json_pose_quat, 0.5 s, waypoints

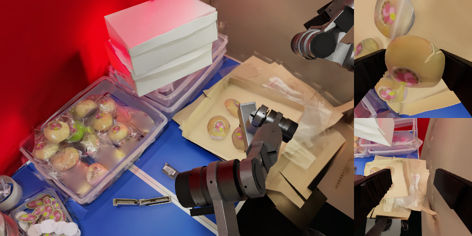R 372 -446 351, 54 -1 -84, -1 -100 1, 72. L 371 -167 56, 17 -37 -92, -70 61 -37, 72. Camera 190 397 902, 38 -46 -80, -77 -64 0
{"right": {"position": [0.372, -0.446, 0.351], "rotation": [0.005, 0.959, -0.003, 0.284], "gripper": 0.072}, "left": {"position": [0.371, -0.167, 0.056], "rotation": [0.002, -0.393, 0.896, -0.206], "gripper": 0.072}}

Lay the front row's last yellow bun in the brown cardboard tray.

{"left": {"position": [0.365, -0.157, 0.083], "rotation": [0.000, -0.393, 0.896, -0.206]}}
